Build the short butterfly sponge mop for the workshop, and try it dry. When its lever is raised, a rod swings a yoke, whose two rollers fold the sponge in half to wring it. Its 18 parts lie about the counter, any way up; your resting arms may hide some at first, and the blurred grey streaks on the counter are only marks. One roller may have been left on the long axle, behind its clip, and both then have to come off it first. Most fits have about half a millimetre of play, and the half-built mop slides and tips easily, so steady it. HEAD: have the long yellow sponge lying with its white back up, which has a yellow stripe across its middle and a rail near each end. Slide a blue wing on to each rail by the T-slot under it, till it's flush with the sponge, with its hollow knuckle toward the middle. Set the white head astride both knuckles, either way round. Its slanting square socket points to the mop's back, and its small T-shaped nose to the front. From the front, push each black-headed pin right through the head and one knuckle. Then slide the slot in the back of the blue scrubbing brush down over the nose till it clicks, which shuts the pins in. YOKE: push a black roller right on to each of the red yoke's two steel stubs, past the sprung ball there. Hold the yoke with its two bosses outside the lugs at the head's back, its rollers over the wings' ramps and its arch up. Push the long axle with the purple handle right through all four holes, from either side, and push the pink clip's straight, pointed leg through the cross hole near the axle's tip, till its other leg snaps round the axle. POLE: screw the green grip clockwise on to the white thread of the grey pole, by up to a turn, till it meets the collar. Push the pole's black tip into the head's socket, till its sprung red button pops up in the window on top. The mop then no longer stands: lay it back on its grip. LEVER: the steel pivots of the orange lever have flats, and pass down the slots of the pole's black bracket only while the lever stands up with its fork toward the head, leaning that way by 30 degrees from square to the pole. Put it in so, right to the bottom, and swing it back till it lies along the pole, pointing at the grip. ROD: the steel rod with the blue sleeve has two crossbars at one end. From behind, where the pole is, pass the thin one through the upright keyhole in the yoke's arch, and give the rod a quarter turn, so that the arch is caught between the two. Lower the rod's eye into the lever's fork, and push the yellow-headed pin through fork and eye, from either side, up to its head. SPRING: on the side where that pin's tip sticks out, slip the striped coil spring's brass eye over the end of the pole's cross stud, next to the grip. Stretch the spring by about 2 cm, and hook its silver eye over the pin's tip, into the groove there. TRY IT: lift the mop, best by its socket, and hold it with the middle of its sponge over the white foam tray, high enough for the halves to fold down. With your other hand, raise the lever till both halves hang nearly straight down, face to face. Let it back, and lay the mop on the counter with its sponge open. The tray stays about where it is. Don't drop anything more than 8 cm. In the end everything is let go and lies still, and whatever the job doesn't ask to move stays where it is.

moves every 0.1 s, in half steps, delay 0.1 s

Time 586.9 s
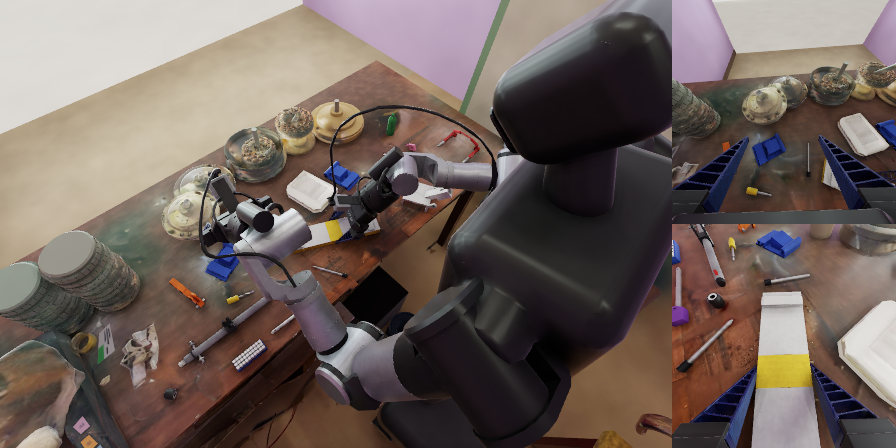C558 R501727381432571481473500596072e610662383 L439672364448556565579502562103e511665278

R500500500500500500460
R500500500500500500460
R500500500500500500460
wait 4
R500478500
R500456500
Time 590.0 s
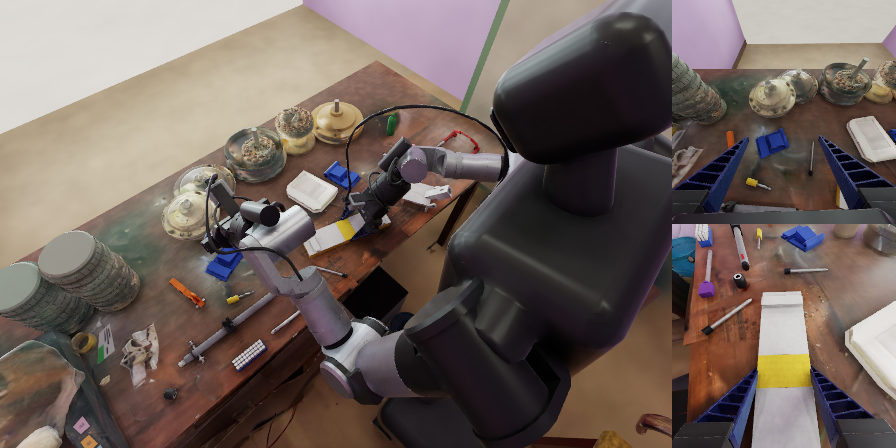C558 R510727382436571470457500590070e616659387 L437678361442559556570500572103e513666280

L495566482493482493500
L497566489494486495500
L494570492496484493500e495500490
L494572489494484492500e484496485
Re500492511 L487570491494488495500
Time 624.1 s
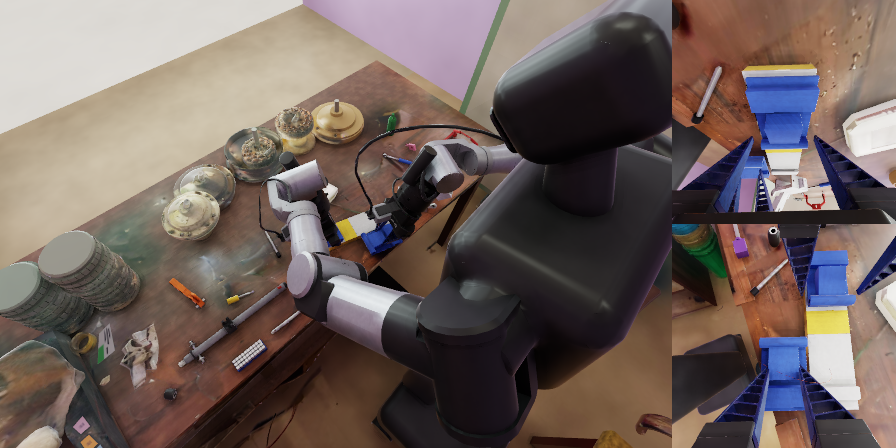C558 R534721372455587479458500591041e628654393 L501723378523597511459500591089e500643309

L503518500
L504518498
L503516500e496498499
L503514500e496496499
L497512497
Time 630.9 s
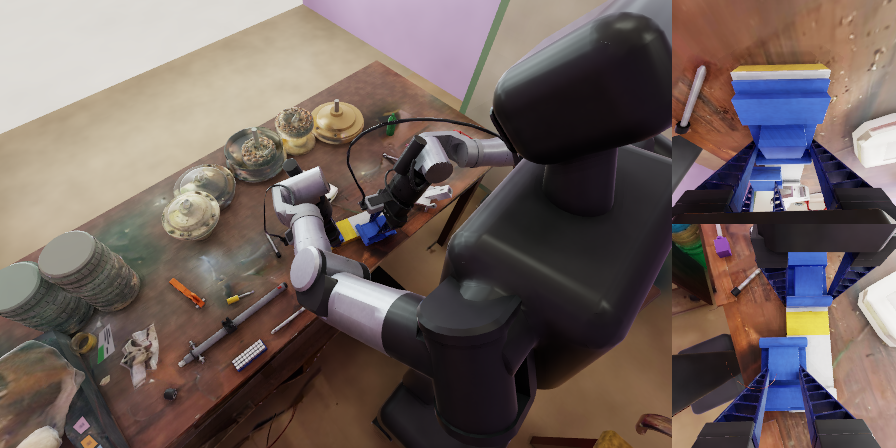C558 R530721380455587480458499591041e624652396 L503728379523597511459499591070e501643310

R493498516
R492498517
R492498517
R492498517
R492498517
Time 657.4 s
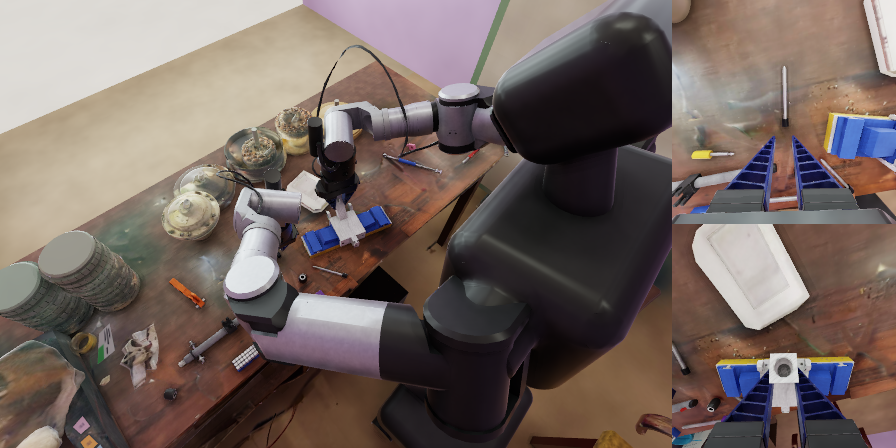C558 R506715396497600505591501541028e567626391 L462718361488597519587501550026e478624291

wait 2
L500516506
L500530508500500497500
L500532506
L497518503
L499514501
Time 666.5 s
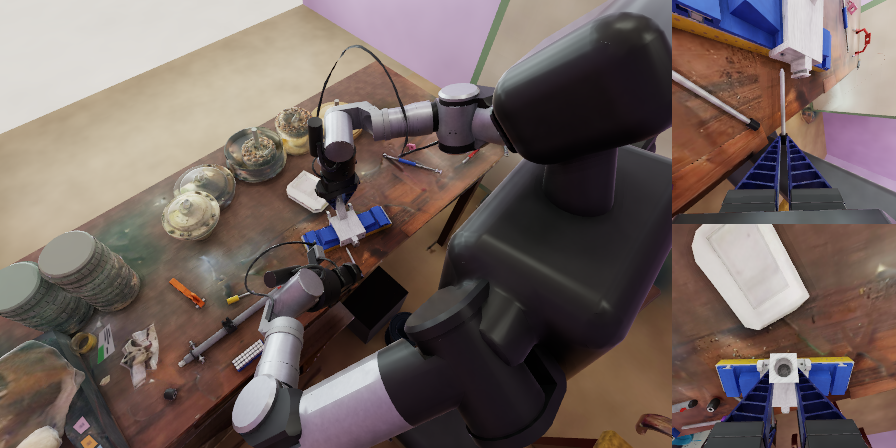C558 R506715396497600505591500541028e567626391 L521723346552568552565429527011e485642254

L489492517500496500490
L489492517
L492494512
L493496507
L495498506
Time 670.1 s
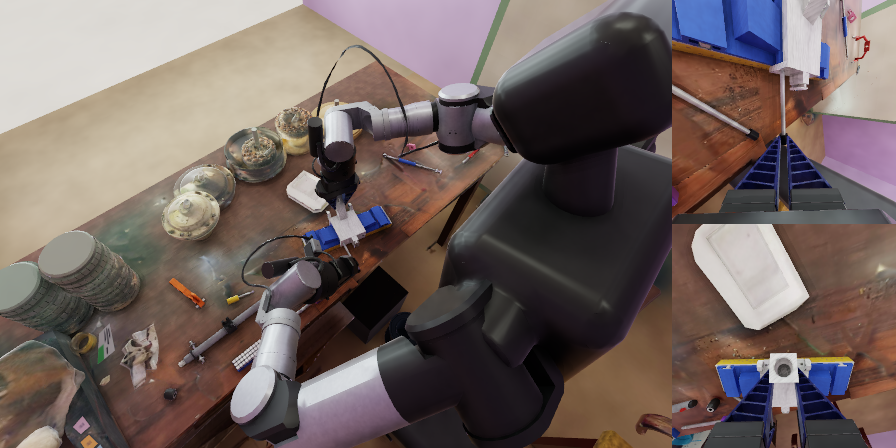C558 R506715396497600505591500541028e567626391 L519721350551568552564429530011e484641257

L496500510
L493498513
L492498512
L493500513
L492500514
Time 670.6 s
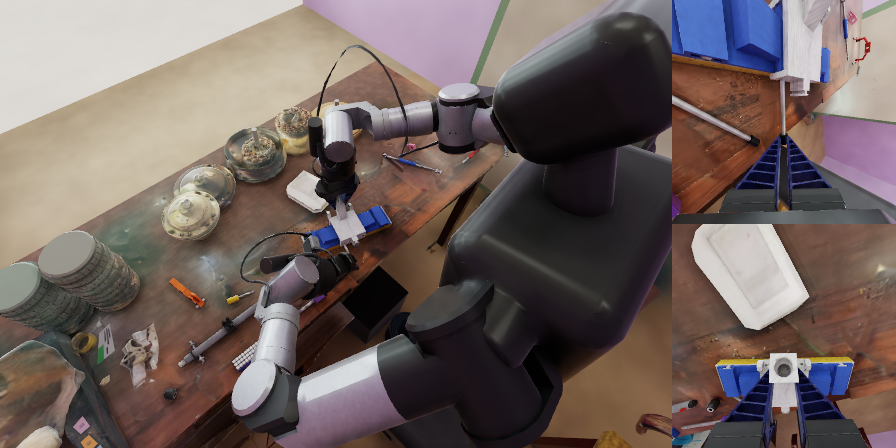C558 R506715396497600505591500541028e567626391 L518721352551568552564429530011e484642260

L493498513
L492498514
L491498516
L492498514
L492500514
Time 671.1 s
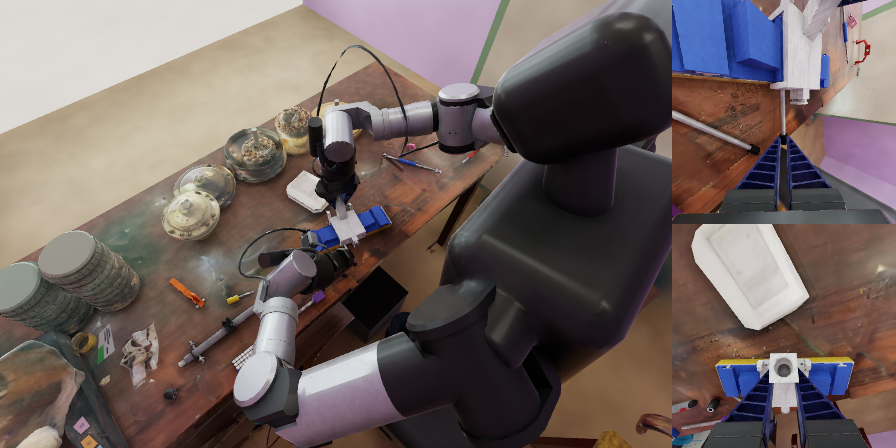C558 R506715396497600505591500541028e567626391 L516721355551569552564429530011e484643262

L491500516
L491498513
L492498512
L491498516
L491498516
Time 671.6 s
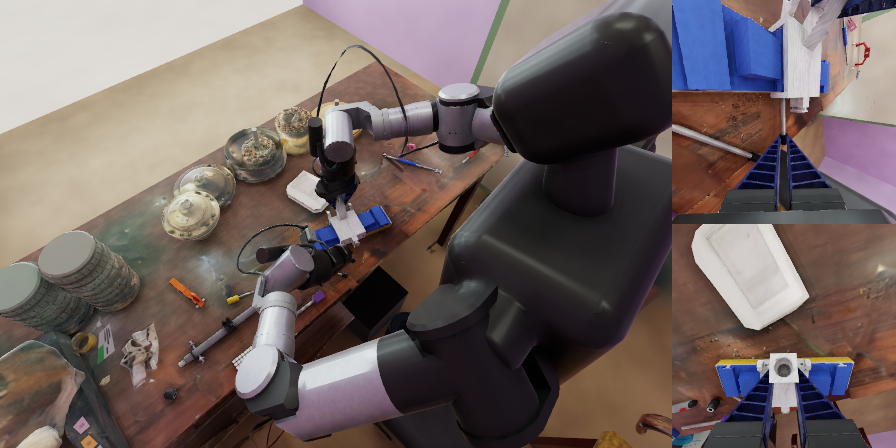C558 R506715396497600505591500541028e567626391 L515722358552568552564429530011e484643265

L492498514
L492498514
L492498514
L492498514
L491498516
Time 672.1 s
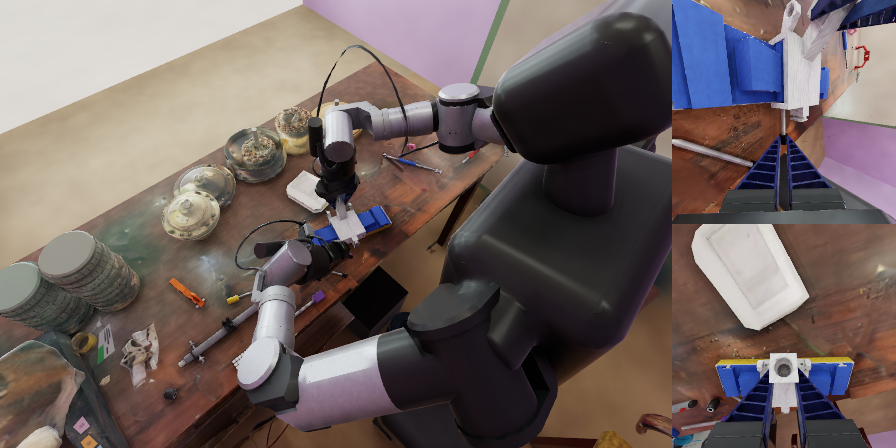C558 R506715396497600505591500541028e567626391 L514721361551569552564429530011e484644268

L491498513
L491498513
L491498516
L491498516
L491498516
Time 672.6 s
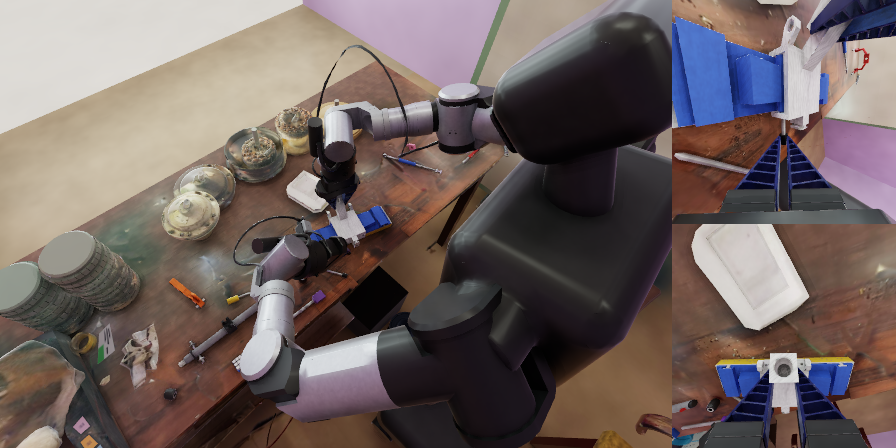C558 R506715396497600505591500541028e567626391 L512721364552569551564429530011e484644271

L491498516
L491498513
L491498513
L491498516
L491498516
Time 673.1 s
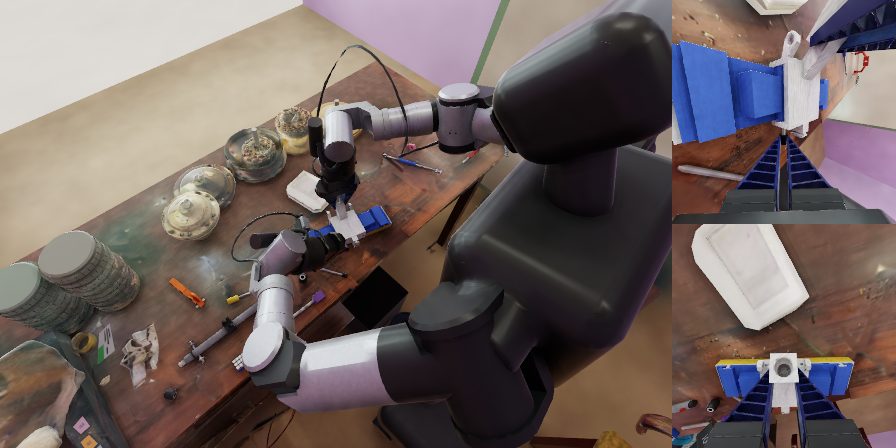C558 R506715396497600505591500541028e567626391 L511721367552568551564429530011e485644275

L491498513
L491498513
L491498513
L489496515
L489496512
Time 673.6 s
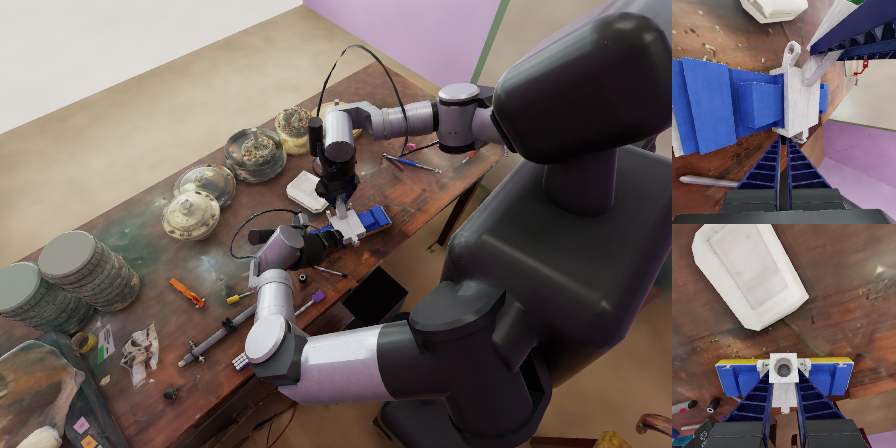C558 R506715397497600505591500541028e567626392 L510722369552569551564429530011e485644278

L492496509
L493496507
L493496507
L493496507
L492496506
L492496506
L493496507
L493496507
L493496507
L492496506
L493496504
L495496506500498500514
L495496506500498500508
L495496506
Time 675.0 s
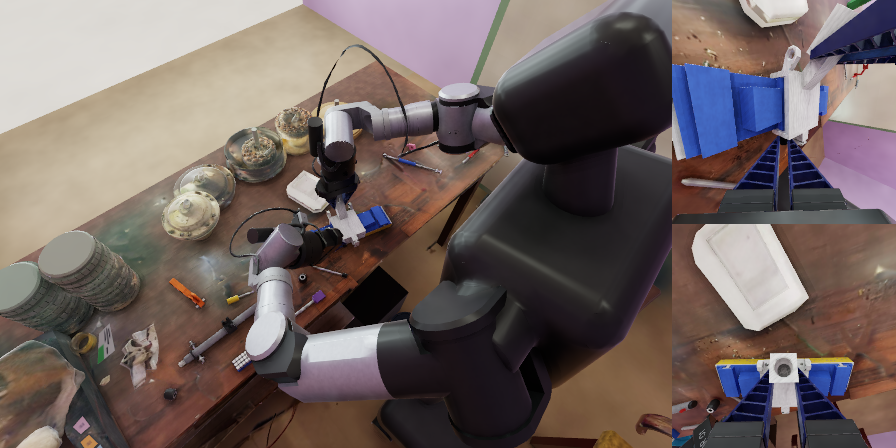C558 R506715397497600505591500541028e567626392 L509721370552569551564429530016e485644278

R498500496 L496496504
R498500496 L497498503
R498500496 L497498503
R498500496 L497496506
R498500496 L497496506
R498500496 L497498503
R498500496 L497498503
R498500496 L497498503
R498500496 L499496504
R498500496 L499496504
R498500496 L497498503
R498500496 L497498503
R498500496 L497498503
R498500496 L497498503
R498500496 L497498503
R498500496 L497498503
R498500496 L483476486
R500500494 L465454470
R500500494 L472462463492492506500
R500500494 L493480463485484510500
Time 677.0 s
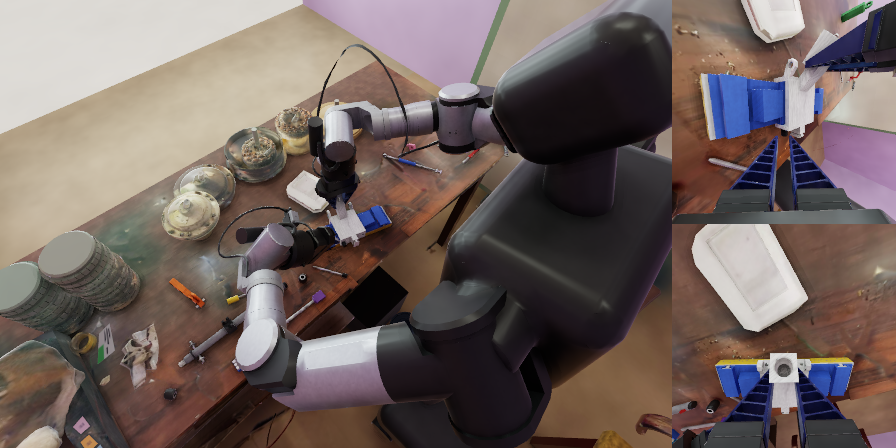C558 R506715397497600505591500541028e567626392 L503715367549570553564430533018e482640274

R498500496 L513490466482482513500
R498500496 L519496468479480516500
R498500496 L524498468478482518500
R498498496 L526500467478482518500
R498498496 L526502467478480518505e497494506
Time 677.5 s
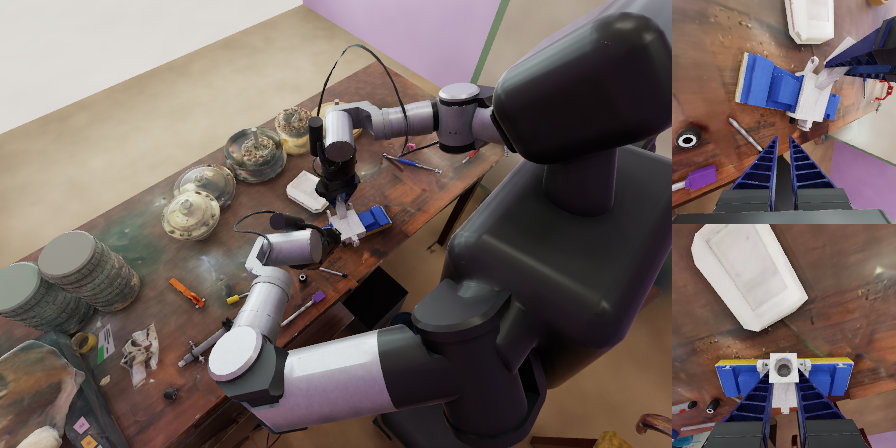C558 R506715397497600505591500541028e567626392 L503713360527584547562448558018e476630268

R498500496 L526504467479478516505e503506511
R498500496 L527504471479478516505
R498498496 L526508469476478516500
R498498496 L525510474476478516500
R498500496 L522512474478478518500
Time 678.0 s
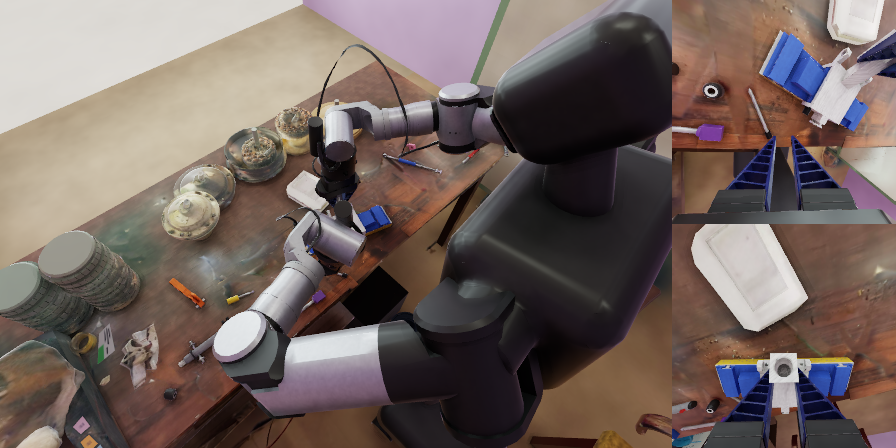C558 R506715397497600505591500541028e567626392 L507714353503594533552471580024e477631273

R498500496 L514508483488488510500
R498498496 L511510483488490507500
R498498496 L506512481485486510500
R498500496 L511512483486488512500
R498500496 L504510487490492507500
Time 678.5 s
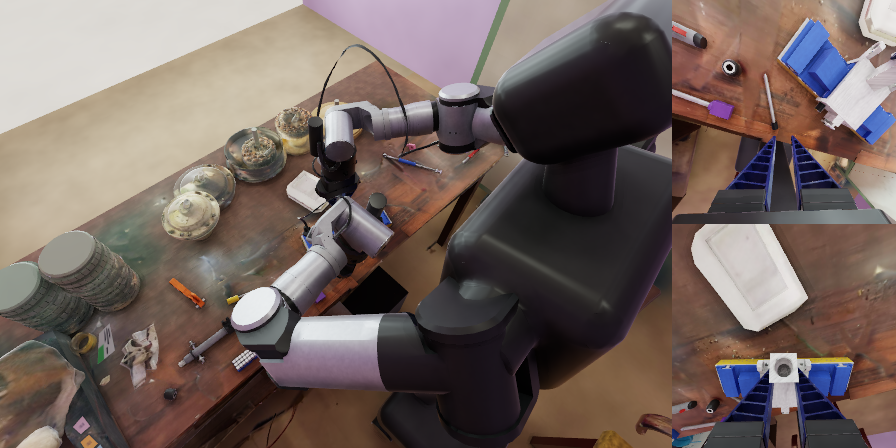C558 R506715397497600505591500541028e567626392 L510715350489597520542486590024e480635284

R498498496 L502510489490492507500
R498500496 L500512486488486510500
R498500496 L505514486486486512500
R498498496 L501512487489490509500
R498498496 L500508492493496504500
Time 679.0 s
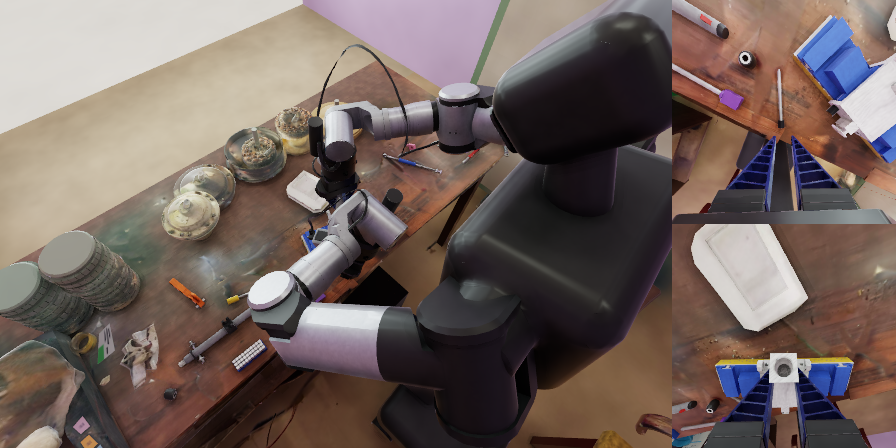C558 R506715397497600505591500541028e567626392 L511718348480598509532497595024e484638291

R498500496 L497504492
R498500496 L501504493
R498500496 L501504493
R498500496 L498502493
R498500496 L498502493
R498500496 L498502493
L498502493
L498504493
L498504493
L500502494
L498502496
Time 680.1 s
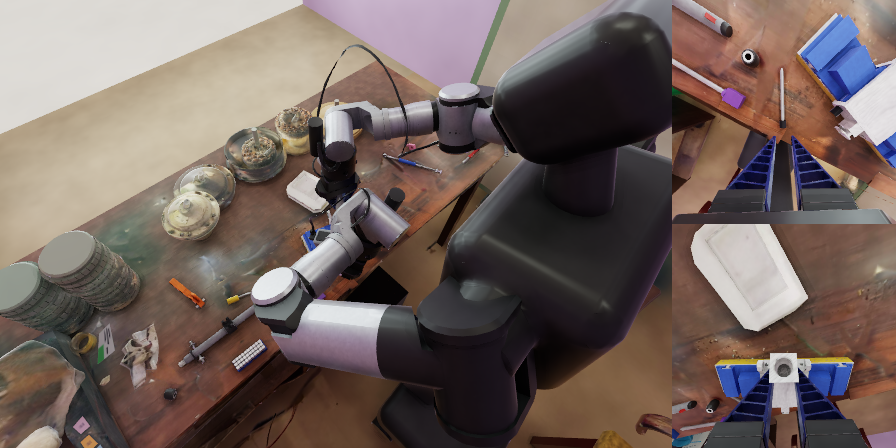C558 R506715397497600505591500541028e567626392 L511718347479598507531500595024e485638292

L498502496
L500502497
L500502497
L498502496
L500502494
L501502496
L501502496
L498502496
L498502496
L501502496
L501502496
L500502497
L498502496
L498518496
L497532494
L497534492
L498520493
L498516496
L500518497
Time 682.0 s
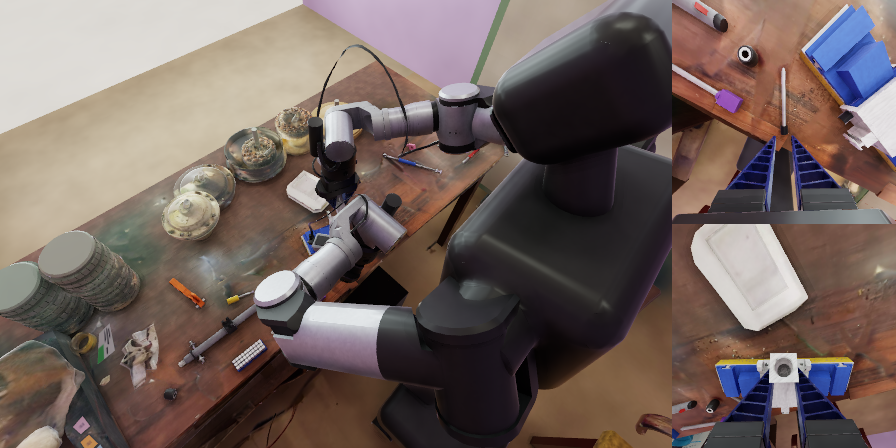C558 R506715397497600505591500541028e567626392 L510723347479597507531500595024e486640292

L498520496
L498518496
L498516496
L498514496
L498514496
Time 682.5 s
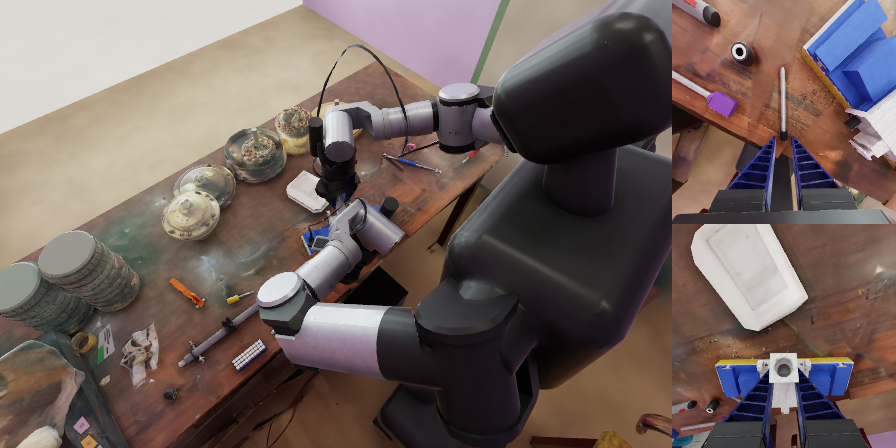C558 R506715397497600505591500541028e567626392 L510727347479597507531500595024e487641291

L498510496499502501475
L501506496499502501475
L501504496500502500488
L501504496500502500490
L503504494499500501490
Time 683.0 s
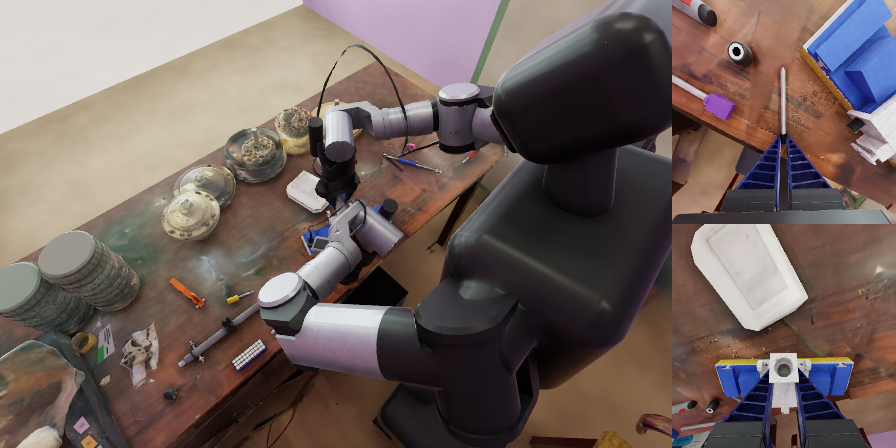C558 R506715397497600505591500541028e567626392 L509728347479597508531499595011e487641291

L503504494497500500490
L503504494
L500504494
L500504494
L500504494
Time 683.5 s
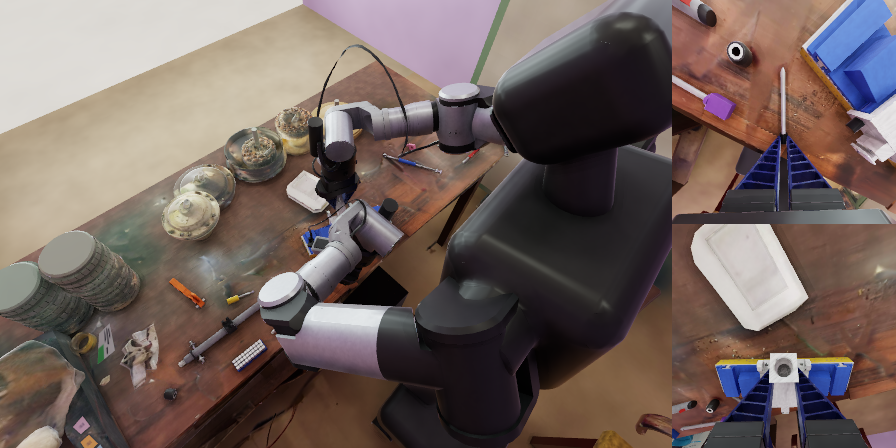C558 R506715397497600505591500541028e567626392 L509728347479597507531500595011e487641291

L501504493
L501504493
L500504494
L500504494
L501504493
R499498499500500500514 L501504493
R499498499500500500512 L500504494
R499500499500500500509 L500504494
L501504493
L501504493
R497496503 L500504494
R497496503 L500504494
R497498503 L501504493
L500504494
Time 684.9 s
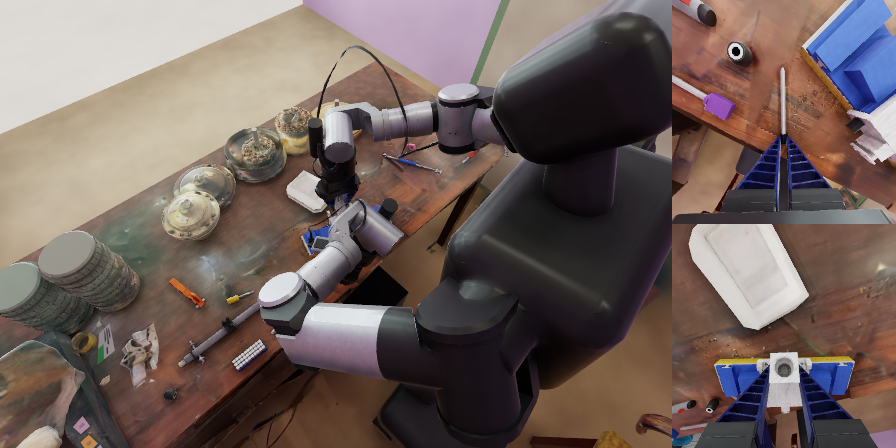C558 R506715396498600505591500541038e567627391 L509728347479597507531500595011e487641291

R499496501 L500504494
R499496501 L501504493
R497496503 L500504494
R499498504 L500504494
R499498504 L501504493
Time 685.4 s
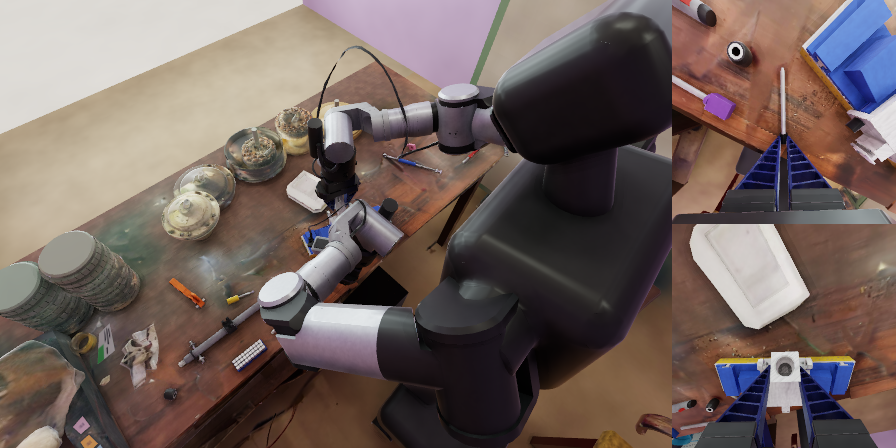C558 R506715396498600505591500541038e567627391 L509728347479597507531500595011e487641291

R497496503 L500504494
R497496503 L500504494
R497498503 L500504494
R497498503 L500504494
R499496501 L500504494
R499496501 L501504493
R497496503 L501504493
R499498504 L500504494
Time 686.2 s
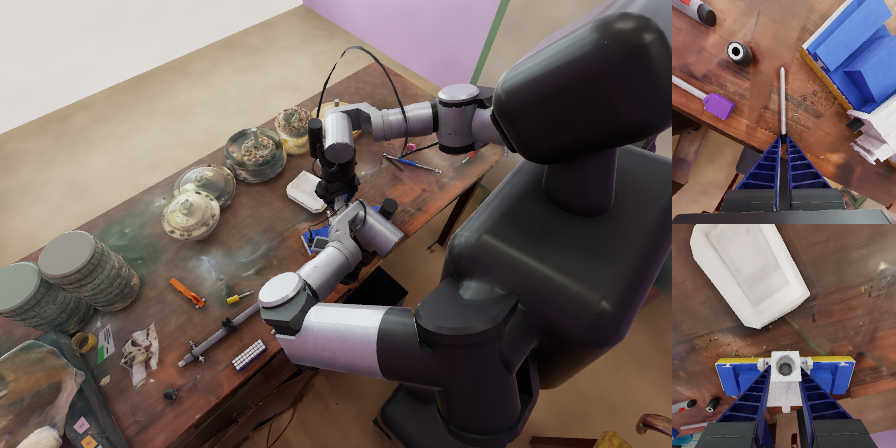C558 R506715396498600505591500542038e567626392 L509728347479597507531500595011e487641292

R499498504 L500504494
R499496504 L500504494
R499496504 L500504494
R499498504 L501504493
R499498504 L501504493
R499496504 L500504494
R499496504 L500504494
R499498504 L500504494
R499498504 L500504494
R499466501 L503478494500502500490
R500434500 L504452496500504500490
R487416520497500500508 L517430505501520501490
R480416536491500497508 L530422506501534501490
R484448532493502499505 L538428506501536501490
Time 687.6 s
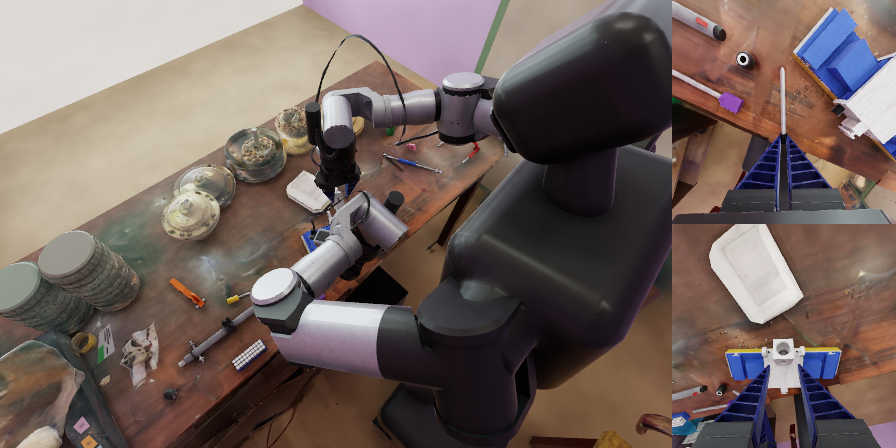C558 R506703398500600502591500542043e567622394 L512718347479597509540500592011e485637292

R492482512 L540438504503534503490
L528460502501524501490
R499496501 L533468503500526500490e497468524
R499496501 L543466504501534501490e498462534
R499496501 L547482506503538503490
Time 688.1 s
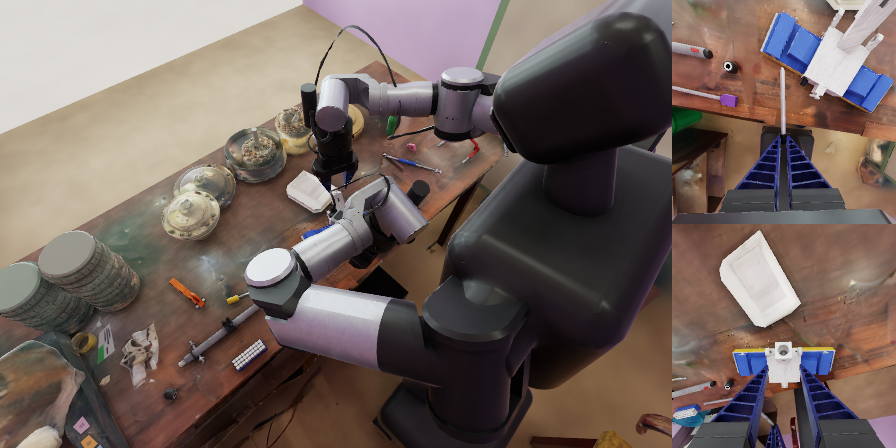C558 R505699400500600500591500541046e565618392 L521705349482597516563499577011e483630297

R499496501 L547502506500538503490
R499496501 L541534509500536503490
R497496503 L533552512501532501490
R497498503 L520546502499522501490
R499498501 L510540504499514501490
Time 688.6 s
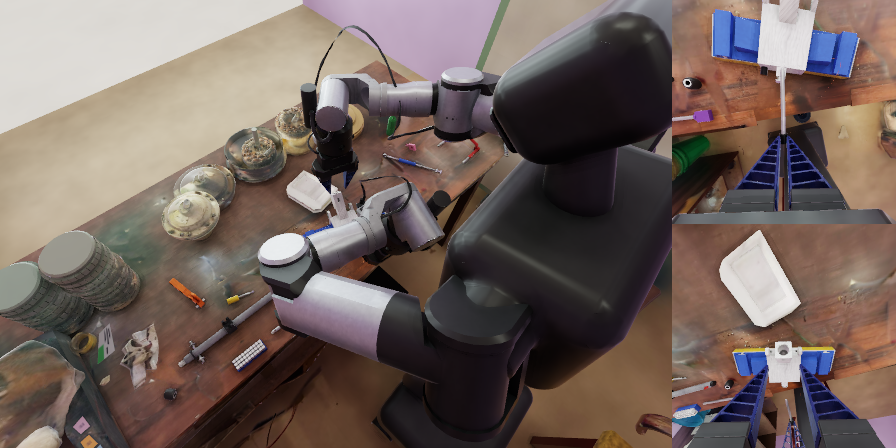C558 R505699400500600500591500541046e565618392 L531709352487596523584499554011e486630303

R497496500 L506540505499510501490
R497496503 L503536500497508500490
R497496503 L503528500499508501490
R497496503 L503524500
R497496503 L504520498499504501490
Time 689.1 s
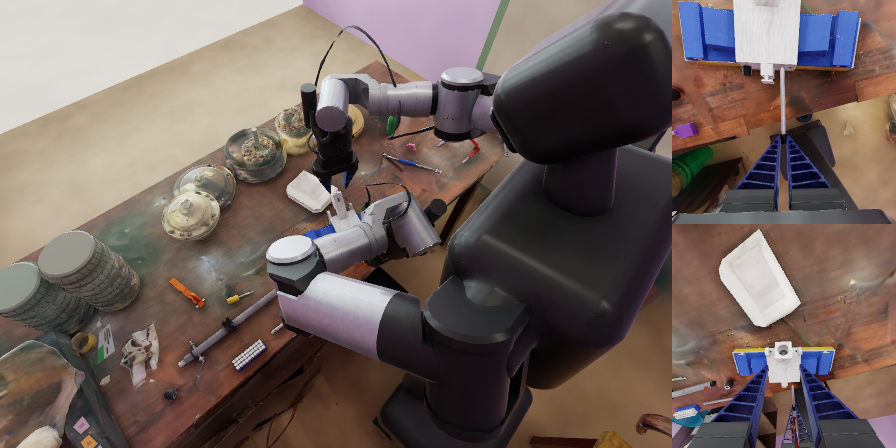C558 R505699400500600500591500541046e565618392 L533717354488596524589499546011e488633304

R499496501 L501518499497506500490
R499496501 L501516499
R497496503 L503516497500502500490
R499498504 L503516497500504500490
R497496503 L501514496
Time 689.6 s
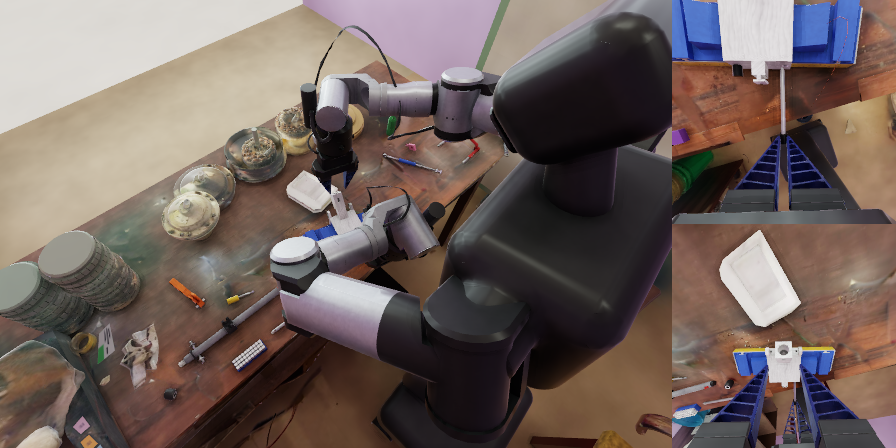C558 R505699400500600500591500541046e565618392 L534720355489596524590499543011e489634304

R499496501 L500508497
R499496501 L501504496
R497496503 L501504496
R499498504 L501504496
R497496503 L501504496
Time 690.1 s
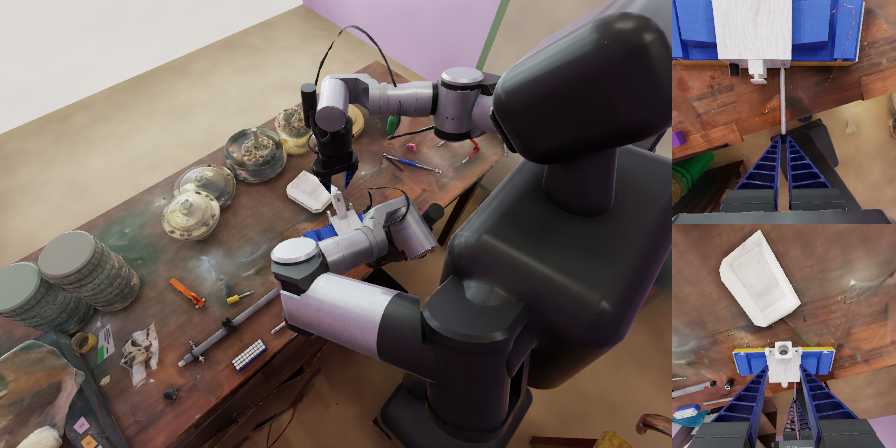C558 R505699400500600500591500541046e565618392 L534721355489596524590499543011e489635304

R497496500 L500504497
R497496500 L498504496
R497496500
R497496503
R497496503
R499496501
R497496500
R499496501
